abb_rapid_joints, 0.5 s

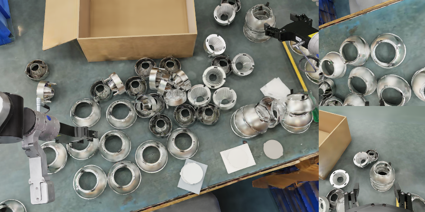R joints 26 56 -6 -101 60 62 -2, 567 -353 181, 80 17 -58, 23 -97 2, 69. L joints -81 63 82 -104 7 -52 -69, 369 196 89, -2 -34 -94, 5 94 -34, 22. Camera 174 32 874, 30 -5 -95, -16 -99 0
T_ROB_R: MoveAbsJ [26.3,55.6,-5.6,-100.9,60.3,61.6,-2.2], vmax, fine, tool0;
T_ROB_R: g_MoveTo 69.4;
T_ROB_L: MoveAbsJ [-81.3,63.0,81.9,-104.2,6.5,-52.1,-69.4], vmax, fine, tool0;
T_ROB_L: g_MoveTo 21.7;

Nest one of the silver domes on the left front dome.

T_ROB_L: MoveAbsJ [-84.4,60.0,87.7,-98.7,12.8,-64.0,-61.2], vmax, fine, tool0;
T_ROB_L: g_MoveTo 28.0;
